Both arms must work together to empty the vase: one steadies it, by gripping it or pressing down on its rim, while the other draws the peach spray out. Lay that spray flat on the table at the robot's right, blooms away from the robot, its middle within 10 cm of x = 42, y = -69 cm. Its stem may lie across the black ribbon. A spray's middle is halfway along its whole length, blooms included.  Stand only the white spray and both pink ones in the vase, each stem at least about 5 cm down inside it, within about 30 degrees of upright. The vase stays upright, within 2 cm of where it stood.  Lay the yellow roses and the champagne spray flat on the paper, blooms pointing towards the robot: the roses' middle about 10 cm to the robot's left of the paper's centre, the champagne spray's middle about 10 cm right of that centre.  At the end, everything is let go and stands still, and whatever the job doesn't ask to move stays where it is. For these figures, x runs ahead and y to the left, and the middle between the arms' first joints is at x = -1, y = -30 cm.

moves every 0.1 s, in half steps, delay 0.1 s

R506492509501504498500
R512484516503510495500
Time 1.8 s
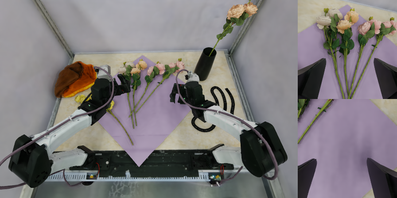C561 R534689365480556581597524508089 L457664371518527594594468491088

R525466535508522492493
R536446553511532487493
R550416578518544483488
R560400590524554480493
R570396592525562475488
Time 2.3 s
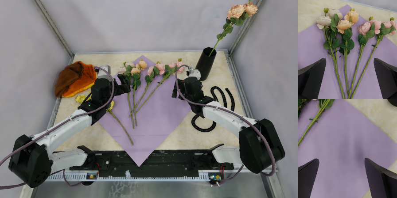C561 R539681373497553585599516494076 L457664371518527594594468491088

R578400588522566474493
R581402585522570472488
R582402581524570471492
R583402576524572471488
R584400572524574471492
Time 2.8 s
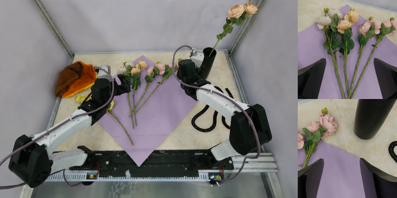C561 R550666390535539585592503461061 L457664371518527594594468491088

R580402565524572473489
R582404558522570474493
R577418543519564477492
R568428533516558480495
R554444519512546483495
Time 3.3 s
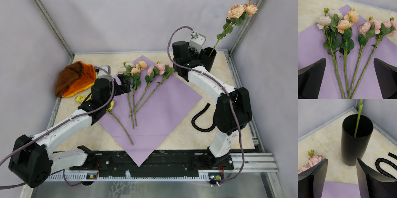C561 R559651405567521571573498432047 L457664371518527594594468491088

R544456510509538485500
R534470498504526491500
R526476496502518493500
R521480493501514496500
R517482494503510497500
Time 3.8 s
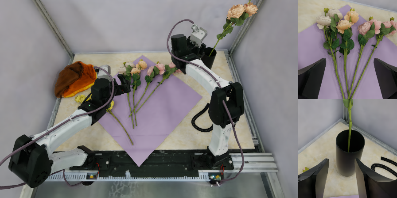C561 R563648406576516563564497424045 L457664371518527594594468491088

R516482496503510497500
R514486497503508497500
R512486497504508499500
R508490498
R504494499
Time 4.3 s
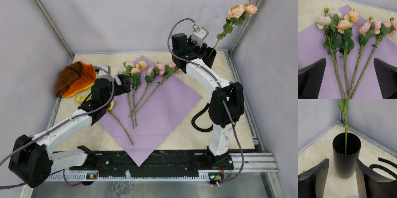C561 R564646406578514560561498421045 L457664371518527594594468491088

hold
R500506500
R498506500
R498504500
hold
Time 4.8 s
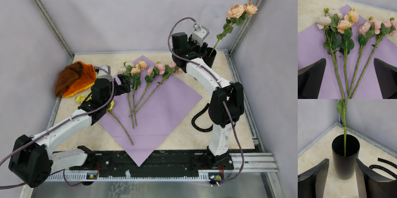C561 R565646406579514560561498421045 L457664371518527594594468491088

hold
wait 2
R511502510495500497500
R523502517493502496500
R548502537487508491500
R571500552481510488500
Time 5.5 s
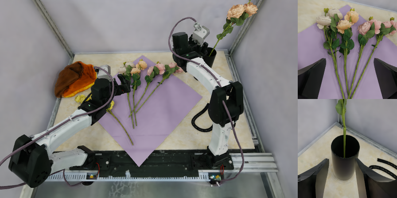C561 R567646408581514558559496419045 L457664371518527594594468491088

R583500562476512485495
R590504562471510483495
R575506553474504486494
R563508546479498489500
R544504536486494493500
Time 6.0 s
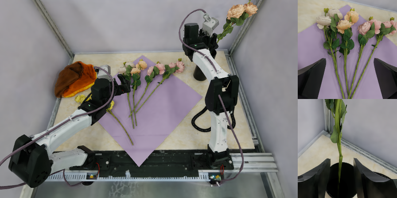C561 R585648419588514546548482414038 L457664371518527594594468491088

R532498531493492498500
R515492525500492500500
R503488520502492501500
R494488518504492501500
R492488516504492501500
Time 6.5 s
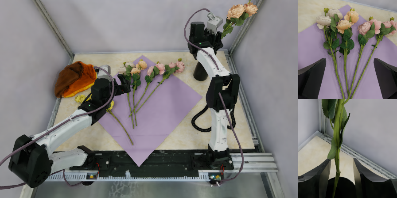C561 R590649421588515546548477415038 L457664371518527594594468491088

R493492514504492501500
R493492514504494501500
R493492512504494501500
R496494507
R497496505
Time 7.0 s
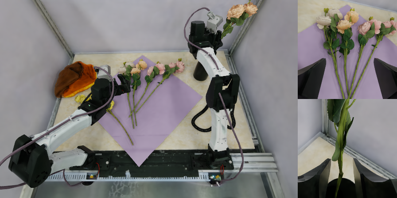C561 R590648423586514548550478417038 L457664371518527594594468491088

R496498501
hold
hold
hold
R501500498500502500462
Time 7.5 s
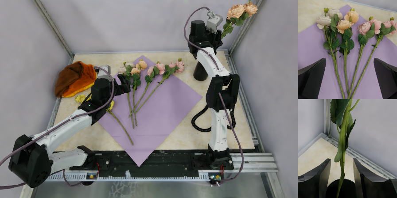C561 R590648423586514549551479417038 L457664371518527594594468491088

R501500498500502500462
R501500498500502500475
R501502496498500499495
R501502496498500499495
R501502496
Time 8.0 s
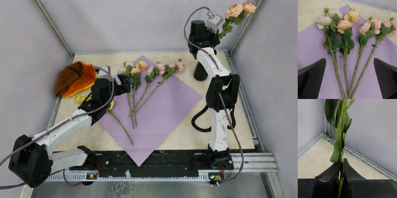C561 R590647423586514549551480416005 L457664371518527594594468491088

R499496494501494498496 L509492502505502503500
R494490493505486497496 L517486504510506506500
R489480490511474495496 L537468507519512512500
R484474492515464494496 L556450511531516517500
R480468493517456492496 L578422516545520522491
R476464496518452489496 L590400521555522523491
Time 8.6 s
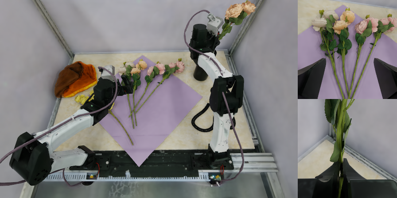C561 R588647421579509560561485422005 L463663370524524594595476481087

R475462498518450489496 L597378525562520524488
R477460498520448489496 L602356528567518520494
R479460499520448489496 L606340527571516519491
R479458497522446488496 L605338523570514518494
R477458499522446490496 L606344519568510518491
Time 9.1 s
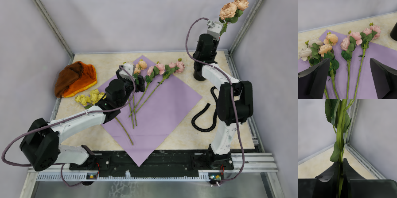C561 R585645419560501580580487441005 L484650374538501592592502461071

R475458498523444492496 L605348515566508517495
R473458499521442493496 L608352510566506517492
R470458497521440493496 L607354506564504517495
R468460498521438495496 L600360504560502516492
R466458496521438495496 L597366501555500515495
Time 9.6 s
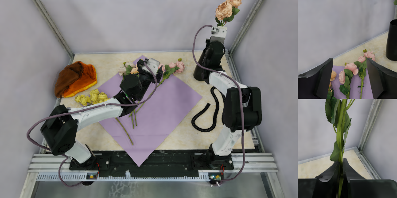C561 R583644419534494594593488466005 L506632377547478585587528459061

R466460494521436495496 L580382497548500511494
R463460491519436495496 L568396493542498510500
R460460487520434497496 L551418491532498506500
R457462484518434498496 L543428489528500503500
R456462480520434497496 L528444489521502501500
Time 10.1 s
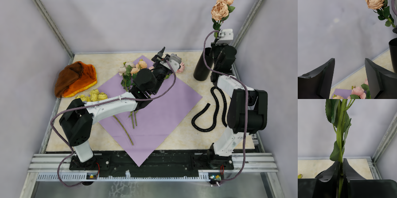C561 R582644419502489599599488497004 L519619379550466580584544467056

R453462479519434495496 L516454488516502498500
R453462477521434493496 L511458487513504495500
R451470477519434493496 L509458485511504493500
R451478477518436491496 L511460487510504491500
R453482479518438489496 L511462487508504492500
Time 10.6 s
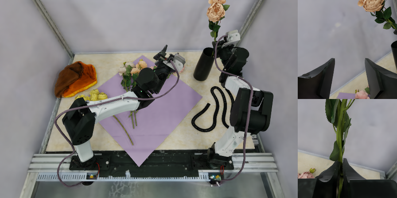C561 R578643417470484594595485528004 L520618379550465579583547469056

R455474476519438487496 L509464487508504492500
R458472473521440485496 L506478490505504495500
R462476470518440481496 L503490495
R463480468518442481496
R463484468517444479496
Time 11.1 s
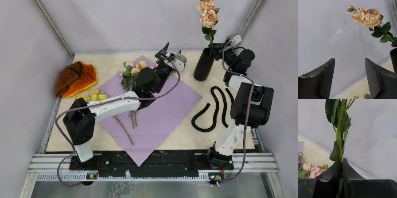C561 R573643414440482578580476556004 L521613377550460577584545469056

R465490467516446480496
R471496468514454480496
R476496471510462483496
R486494477507474488496
R492490485504484493496
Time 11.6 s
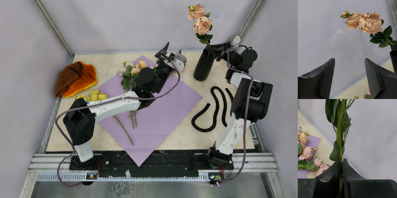C561 R568644410421484559560465572004 L521613377550460577584545469056

R498490492503492495540
R503490497501496498540
R506492499502498500534
R506492499
R506494500
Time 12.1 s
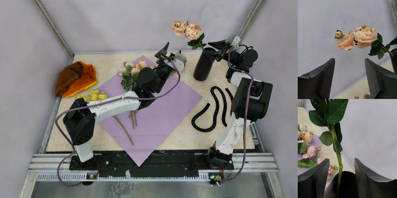C561 R567642409419484556557462573043 L521613377550460577584545469056

R502502501
R500506502
R500506502
hold
hold
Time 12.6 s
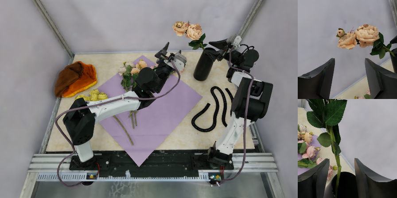C561 R568642409418484555557463573043 L521613377550460577584545469056

hold
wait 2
R509500494496506501500 L500494518500498500500
R518500489493512504500 L505488536
R534502479485524508513 L507482562500494500500
R546498468480536511513 L511488584499492502500
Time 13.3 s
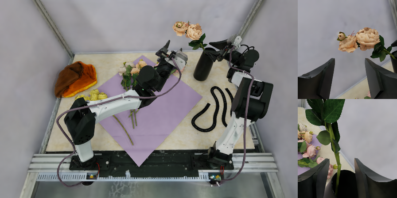C561 R570645408420485558559467573047 L523609379549458576585544470056

R548498461478550512519 L509498595497492505494
R547504464476560512510 L511504592495494505494
R538536470469570516517 L515506577493496506500
R534570479459578518511 L518504564493498506500
R529588491455578519516 L520502555495500505500
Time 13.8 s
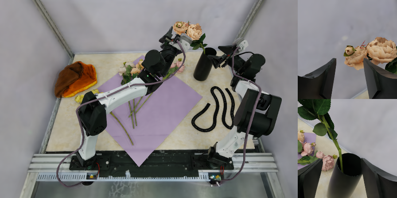C561 R577646401445490583583484554075 L526604394545457578586544474050

R522592497457576517509 L519504551495502505500
R518578508466564513510 L517508551495502503500
R520568516473556509500 L516512549493500504500
R518548531483542504500 L510518539493500504500
R510540541486530501500 L505522528493500504500
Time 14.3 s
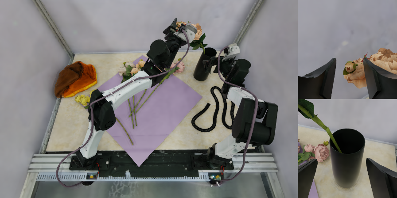C561 R578658403477505597597499524087 L530601400545457578586544474050

R502534557490518500500 L499526519493500504500
R497520569496510501500 L496520517
R493504562502506500500 L494516516
R490496552 L494512516
R491490531 L495512514
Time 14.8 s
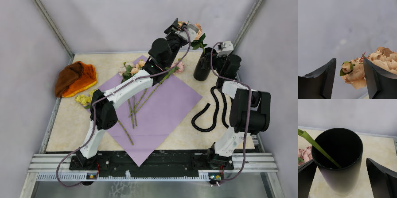C561 R578666414483511598599501517087 L530603401546460579585545473050

R496486516 L496510509
R497486505 L499506504
R497486503
R497486503
R497486503
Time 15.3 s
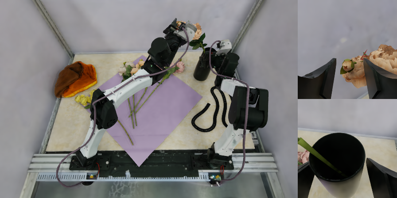C561 R578666416483511598599501517087 L529604403546460579585545473050

R497486503
R497488503
R496486501
R498488500
R498488500
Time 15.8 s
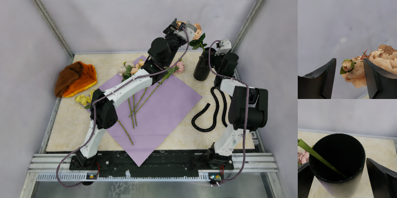C561 R578665416485511598599501515087 L529604403546460579585545473050

R498488500
R498488500
R498490500
R498492500
R498494500
R498494499
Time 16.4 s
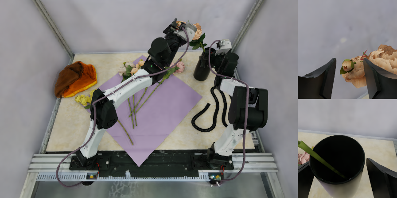C561 R578665417485510598599501515087 L529604403546460579585545473050

R500496498
hold
hold
R500498498500500500478 L500502500500500502460
R500498498500500500478 L500502500500500502460
R500498498500500500483 L500502500500500500463
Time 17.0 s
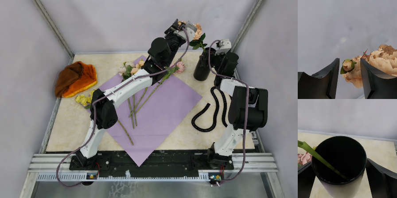C561 R577664417484509598599501516079 L529604403546460579585545473018

R506498499500502500488 L502504500500500502483
R504500499498502500488 L500502500500500500485
R504500499500502500488 L498502500500500502486
L498504500500500500486
hold
hold
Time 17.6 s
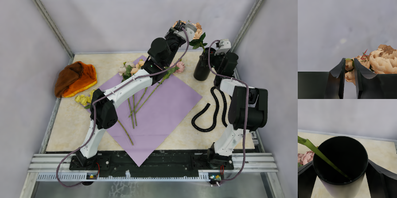C561 R577664417484509598599501516078 L529603403546459579585544473015

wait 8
L500504502
hold
L500504502
L493490498
L484476494498498499490
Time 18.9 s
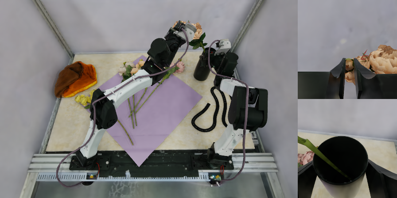C561 R577664417484509598599501516078 L529603402546459578585544473015

L466452486499498494490
L450426480501498487490
L424408478505498478490
L404388479509496471490
L387370477513496462490
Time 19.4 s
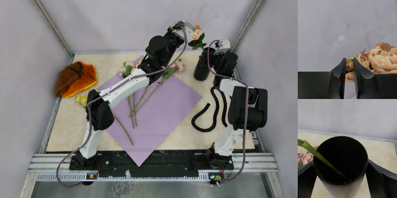C561 R576664417483509598599498517078 L527604401550466580583546468013

R504500499 L374350476518494456490
R508502500498502507490 L370336473519492454490
R510502500498502507490 L371330472521492453490
R508500500 L385328469520494458490
L404338470518496463490
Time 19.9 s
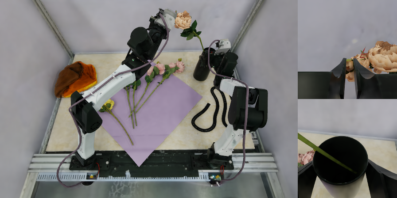C561 R578664417485510598599502515078 L508588400542458580589534471013

R494500501 L425350471515500468490
R494500501 L433352469515500469490
R494500501 L436368477518500475490
R494500501 L443386487522502480490
R494500501 L448412505526504489490
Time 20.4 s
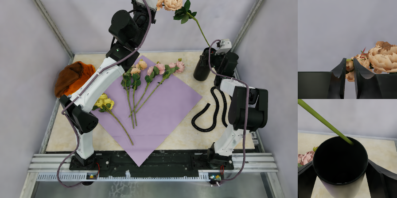C561 R578664416485510598599502515078 L497570399536453580593528474013

R496500501 L455432519531508499490
R496500501501498496514 L470460530528514505490
R496500501501500498511 L485478531527520510490
R501498485500500498510 L499492523521530511490
R502496468 L510498514519538510490
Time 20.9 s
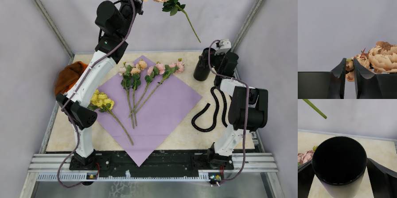C561 R577664416484510598599500516088 L489569408544451576589537472013

R507496436 L522518507508548508490
R513506410 L533544508498554509490
R508518409495498503500 L547568507487558507490
R499520422495494505500 L552578503481560505490
R476524430493486514500 L558582500478558501490
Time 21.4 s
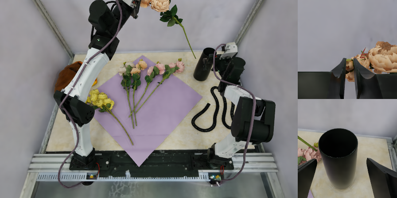C561 R581658403486506599599499514088 L491580412566461564575540447013

R460528430489478523500 L557580496475558498490
R437520419486464536500 L556580494472556497490
R418512411484454545500 L554578495472554495490
R407510399478444553500 L552578493471554493490
R401512391473438556500 L549576492471552491490
